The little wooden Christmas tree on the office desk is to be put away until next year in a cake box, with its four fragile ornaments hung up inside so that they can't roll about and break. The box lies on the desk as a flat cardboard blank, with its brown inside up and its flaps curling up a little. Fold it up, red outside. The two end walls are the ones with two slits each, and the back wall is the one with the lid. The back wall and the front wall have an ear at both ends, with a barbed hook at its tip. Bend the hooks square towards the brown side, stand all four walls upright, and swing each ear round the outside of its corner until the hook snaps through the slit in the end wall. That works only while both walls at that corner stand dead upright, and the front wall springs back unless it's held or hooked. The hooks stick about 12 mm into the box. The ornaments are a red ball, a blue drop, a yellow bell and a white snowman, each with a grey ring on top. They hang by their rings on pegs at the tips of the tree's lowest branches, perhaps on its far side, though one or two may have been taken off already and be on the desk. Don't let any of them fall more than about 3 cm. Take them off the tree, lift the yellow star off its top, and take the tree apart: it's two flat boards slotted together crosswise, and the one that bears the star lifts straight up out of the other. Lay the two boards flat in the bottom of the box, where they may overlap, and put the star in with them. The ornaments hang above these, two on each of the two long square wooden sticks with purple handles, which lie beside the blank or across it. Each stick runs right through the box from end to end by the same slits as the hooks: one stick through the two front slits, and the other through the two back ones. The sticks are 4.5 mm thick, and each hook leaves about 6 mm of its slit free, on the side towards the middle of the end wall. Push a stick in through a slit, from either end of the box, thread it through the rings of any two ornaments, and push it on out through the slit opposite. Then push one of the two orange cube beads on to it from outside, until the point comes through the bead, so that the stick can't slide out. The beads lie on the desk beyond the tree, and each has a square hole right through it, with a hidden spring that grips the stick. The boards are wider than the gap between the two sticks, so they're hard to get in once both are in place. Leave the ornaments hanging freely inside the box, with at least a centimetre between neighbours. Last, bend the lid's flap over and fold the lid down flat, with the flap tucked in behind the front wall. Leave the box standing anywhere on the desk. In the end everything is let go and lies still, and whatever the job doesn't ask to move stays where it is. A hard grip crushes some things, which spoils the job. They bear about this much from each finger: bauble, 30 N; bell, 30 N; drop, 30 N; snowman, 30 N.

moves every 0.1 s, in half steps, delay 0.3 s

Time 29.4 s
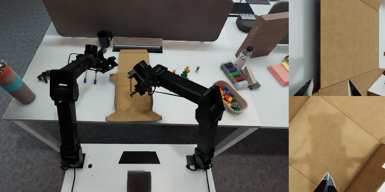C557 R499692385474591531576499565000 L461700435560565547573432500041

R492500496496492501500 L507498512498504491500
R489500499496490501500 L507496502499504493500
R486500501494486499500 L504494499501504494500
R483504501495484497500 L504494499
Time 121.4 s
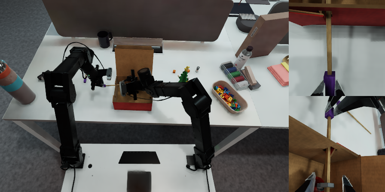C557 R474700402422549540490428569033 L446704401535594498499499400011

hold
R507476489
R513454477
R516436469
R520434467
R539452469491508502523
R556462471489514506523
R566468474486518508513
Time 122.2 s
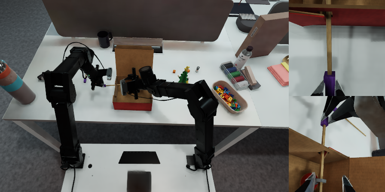C557 R476691398422548541491427568033 L446704401535594498499499400011

R568466477487518510500
R569466478487518510500
R569470478487516510500
R572476481486518511500
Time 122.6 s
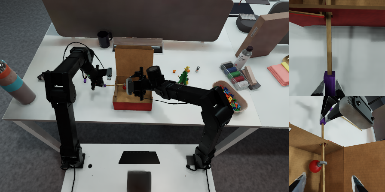C557 R486683392424547544499431572055 L446704401535594498499499400011

R573482486484520512500
R564486490484518512500
R565492495486520514500
R570498498484522515500
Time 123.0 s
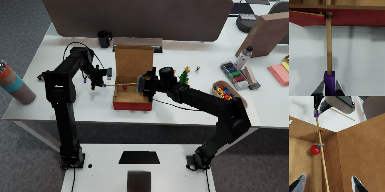C557 R500677389426545551513436576055 L446704401535594498499499400011

R562500502486520514500
R562498504486520514500
R568500505484520515500
R561500503486518514500
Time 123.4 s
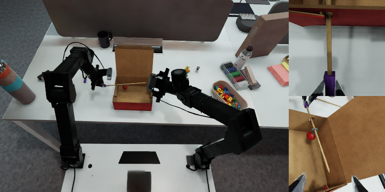C557 R513676388431544557530445578055 L446704401535594498499499400011

R560502501484518515500
R568504502482520516500
R561504503486518514500
R561504503484520512500
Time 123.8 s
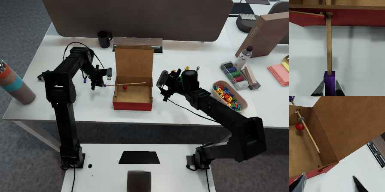C557 R526675389435542564546456577055 L446704401535594498499499400011

R565502502482520516500
R561504503484518515500
R561508506484518515500
R565510508482522516500
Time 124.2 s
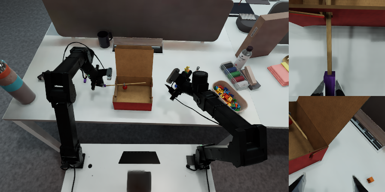C557 R538675391441542568559465573055 L446704401535594498499499400011

R555508508486518514500
R552514520486518514500
R548518528486518514500
R546518532486520514500
